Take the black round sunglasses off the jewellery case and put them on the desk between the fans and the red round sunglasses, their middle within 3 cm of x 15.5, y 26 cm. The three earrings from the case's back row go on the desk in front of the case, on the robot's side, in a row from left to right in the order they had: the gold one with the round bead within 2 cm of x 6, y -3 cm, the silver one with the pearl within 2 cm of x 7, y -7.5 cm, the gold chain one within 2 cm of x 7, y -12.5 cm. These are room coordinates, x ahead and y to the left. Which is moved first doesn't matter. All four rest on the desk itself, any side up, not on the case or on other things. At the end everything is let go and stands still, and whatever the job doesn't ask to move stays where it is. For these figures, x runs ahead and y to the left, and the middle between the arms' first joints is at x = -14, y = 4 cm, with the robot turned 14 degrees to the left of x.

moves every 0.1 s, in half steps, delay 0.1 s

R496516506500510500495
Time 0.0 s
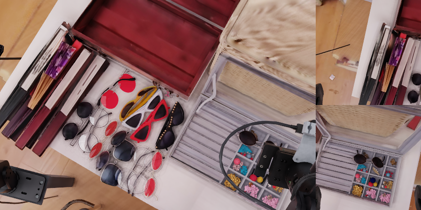C578 R566698267509586549597505474098 L407697323515586548596499472098

R492532512501518502495
R488552518501532502490
R486562519503546503492
R486568519503554503488
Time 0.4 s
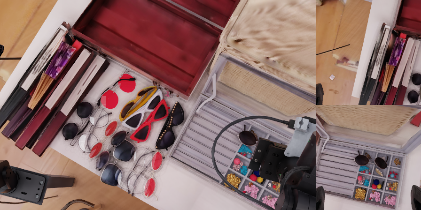C578 R563706270511587548595505469089 L407697323515586548596499472098

R490570519503560503492
R493570520503564503488
R495570519505566502492
R498572522504564500488
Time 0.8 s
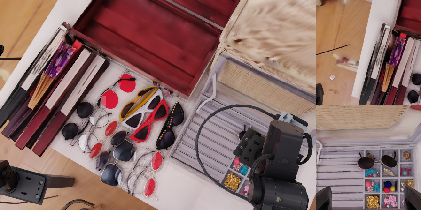C578 R559719274521587544585507448074 L407697323515586548596499472098

R501578523503562501492
R505564517504550500500
R507564517504544500493
R508566520506540498493
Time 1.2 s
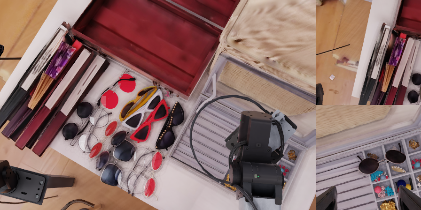C578 R558730277529588538571507430065 L407697323515586548596499472098

R506572521504536498500
R511572515501530497500
R514560514501522497500
R513550512501518497500
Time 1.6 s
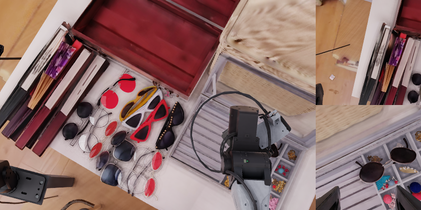C578 R558742280534587534559508419058 L407697323515586548596499472098

R511542511501514497500
R512536508501512497500
R510522504501508497500
R510520503501506497500
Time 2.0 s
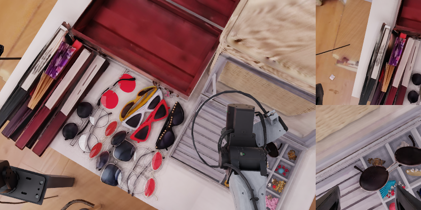C578 R559750281536588532554509416058 L407697323515586548596499472098

R511516506501506497500
R510520504500506496500
R510522504500506496500
R512522504500506496500
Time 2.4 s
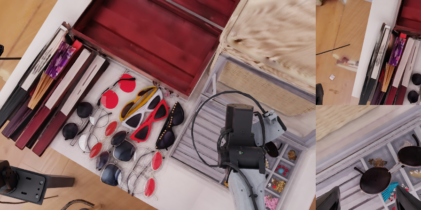C578 R559752282536587533553509416058 L407697323515586548596499472098

R512520504
R512514504
R513508501
R513504501
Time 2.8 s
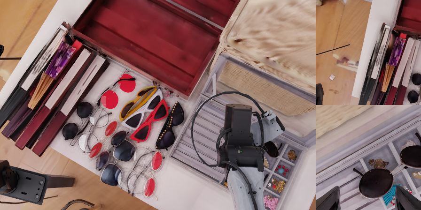C578 R559755282536587532553509416058 L407697323515586548596499472098

R513504501
R512504502
R512504502
R511502500
R508502499
